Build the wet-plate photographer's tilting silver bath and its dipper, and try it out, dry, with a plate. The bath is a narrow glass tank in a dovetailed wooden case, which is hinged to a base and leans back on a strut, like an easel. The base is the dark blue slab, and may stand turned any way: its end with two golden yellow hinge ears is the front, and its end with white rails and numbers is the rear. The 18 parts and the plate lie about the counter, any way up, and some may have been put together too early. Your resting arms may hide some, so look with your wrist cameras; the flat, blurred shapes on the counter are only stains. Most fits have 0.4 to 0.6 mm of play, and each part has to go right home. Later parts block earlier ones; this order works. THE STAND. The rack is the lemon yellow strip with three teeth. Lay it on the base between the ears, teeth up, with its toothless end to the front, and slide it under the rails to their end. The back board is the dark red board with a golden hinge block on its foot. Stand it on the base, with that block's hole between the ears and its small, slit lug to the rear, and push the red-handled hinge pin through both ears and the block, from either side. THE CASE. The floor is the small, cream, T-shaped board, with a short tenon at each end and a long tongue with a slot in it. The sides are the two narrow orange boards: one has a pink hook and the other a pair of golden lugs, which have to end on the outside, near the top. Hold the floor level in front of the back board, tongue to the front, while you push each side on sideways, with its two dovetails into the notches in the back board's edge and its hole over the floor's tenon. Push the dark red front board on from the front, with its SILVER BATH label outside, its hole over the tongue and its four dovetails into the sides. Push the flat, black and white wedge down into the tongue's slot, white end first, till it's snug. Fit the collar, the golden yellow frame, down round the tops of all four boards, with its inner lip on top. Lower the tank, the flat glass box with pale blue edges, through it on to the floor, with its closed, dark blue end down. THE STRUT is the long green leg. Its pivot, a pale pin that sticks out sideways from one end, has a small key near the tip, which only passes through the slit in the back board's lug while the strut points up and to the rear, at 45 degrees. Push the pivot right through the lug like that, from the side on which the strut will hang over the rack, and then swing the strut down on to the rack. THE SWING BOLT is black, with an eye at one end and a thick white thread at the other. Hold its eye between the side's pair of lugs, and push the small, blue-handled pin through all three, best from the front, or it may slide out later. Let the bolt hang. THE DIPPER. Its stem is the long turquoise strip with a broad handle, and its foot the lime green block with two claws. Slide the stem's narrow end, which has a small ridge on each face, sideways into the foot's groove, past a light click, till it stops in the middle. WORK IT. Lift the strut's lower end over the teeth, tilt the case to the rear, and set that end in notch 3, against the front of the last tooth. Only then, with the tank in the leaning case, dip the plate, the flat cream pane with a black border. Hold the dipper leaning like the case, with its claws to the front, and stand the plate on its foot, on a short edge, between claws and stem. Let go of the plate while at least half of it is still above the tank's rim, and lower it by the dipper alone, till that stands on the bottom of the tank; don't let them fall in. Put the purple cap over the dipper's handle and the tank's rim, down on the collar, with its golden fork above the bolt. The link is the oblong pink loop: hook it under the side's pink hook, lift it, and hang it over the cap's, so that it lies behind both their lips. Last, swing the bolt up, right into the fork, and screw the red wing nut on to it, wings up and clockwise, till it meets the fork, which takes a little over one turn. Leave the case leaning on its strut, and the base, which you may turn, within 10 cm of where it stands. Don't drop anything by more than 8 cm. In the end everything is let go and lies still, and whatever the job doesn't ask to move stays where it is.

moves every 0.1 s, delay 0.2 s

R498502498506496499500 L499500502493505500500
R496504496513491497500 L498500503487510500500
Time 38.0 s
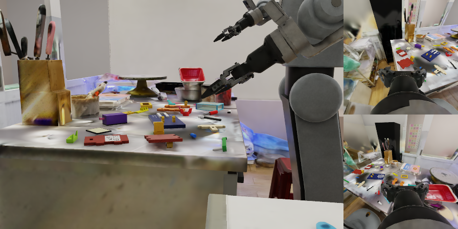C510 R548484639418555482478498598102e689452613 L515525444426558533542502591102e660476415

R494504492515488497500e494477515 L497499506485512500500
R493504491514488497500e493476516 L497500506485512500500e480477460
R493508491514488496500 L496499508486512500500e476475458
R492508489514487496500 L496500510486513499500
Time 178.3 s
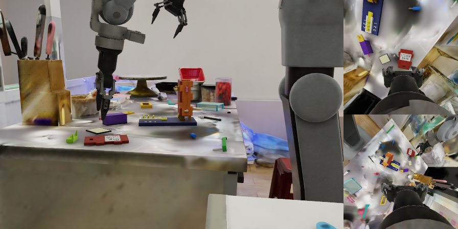C510 R487479562459589479421454460100e584385631 L444543474483598507532513406084e517409432

L494505495495504500500
L494505495495504500500
L496505495496503500500
L496505495496503500500
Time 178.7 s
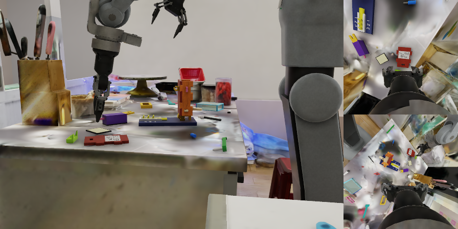C510 R487479562459589479421454460100e584385631 L442545472483599501527506404084e516411437

L496505495496503500500
L495504497496503500500
L497503497497502500500
L498502497
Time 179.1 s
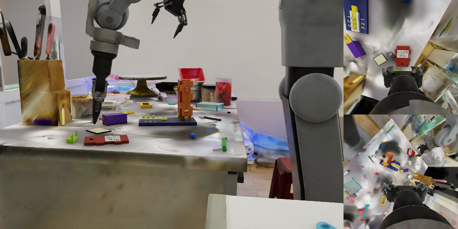C510 R487479562459589479421454460100e584385631 L441547471483599497522501402084e514412440

L499501497
L500501497
L500501498
L500501498
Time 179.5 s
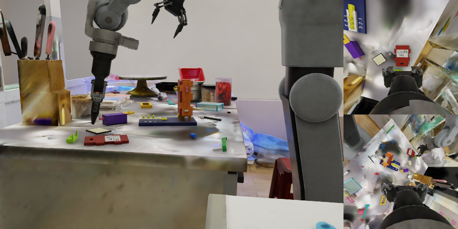C510 R487479562459589479421454460100e584385631 L441547471483598496522500402084e514412441

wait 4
L499511500
L498520499
L500515499
L498511499
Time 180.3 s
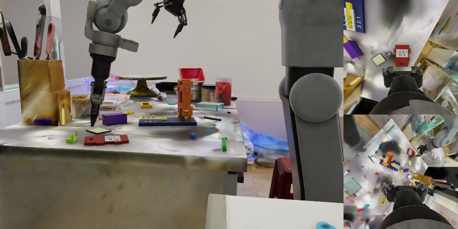C510 R487479562459589479421454460100e584385631 L441552471484599496521500402084e513415442

L496511500501499500500
L498513500
L498506501
L498504503
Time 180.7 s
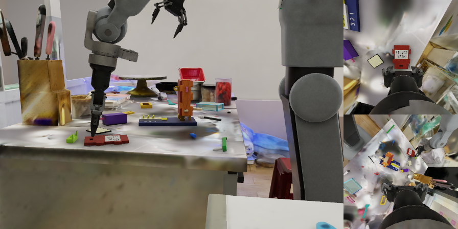C510 R487479562459589479421454460100e584385631 L440556469484599496522500403084e512418443

L498505503
L499506502
L499506501
L499503502
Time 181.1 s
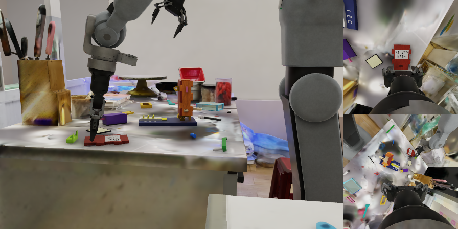C510 R487479562459589479421454460100e584385631 L440559470484599496522500403084e512420443

L499503502
L498504502
L498504501
L499501502500500500460
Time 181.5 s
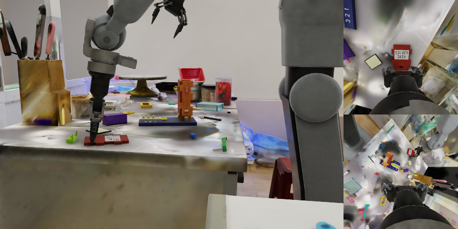C510 R487479563459589479421454460100e584385631 L440560470484599496522500403084e511422444

L499499502500500501460
L500500501500501500460
L501501500500501500460
L501500499500500500460
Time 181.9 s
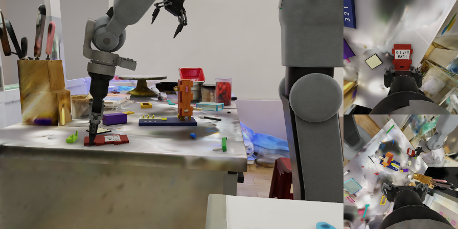C510 R487479563459589479421454460100e584385631 L439560470483598496522500402070e511422444

L501500499500500500460
hold
hold
hold
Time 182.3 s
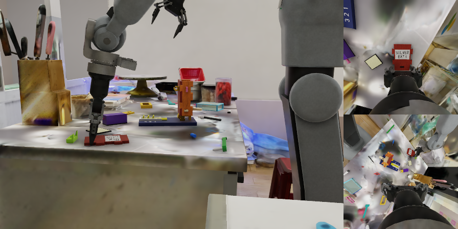C510 R487479563459589479421454460100e584385631 L439560470483598497522500402070e511421444

hold
L500493500
L500485500
L498472501
L498465502
L501468510505493503490
L505474516509487505490
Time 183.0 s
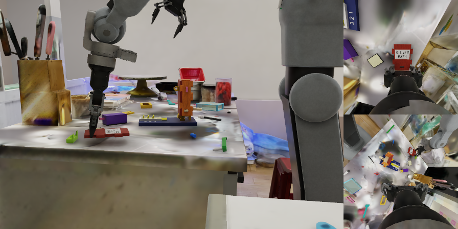C510 R487479563459589479421454460100e584385631 L439551470483599496522500402070e513416441

L510478522510486505490
L510478527510487505490
L511477532510487504490
L512477533511487504490
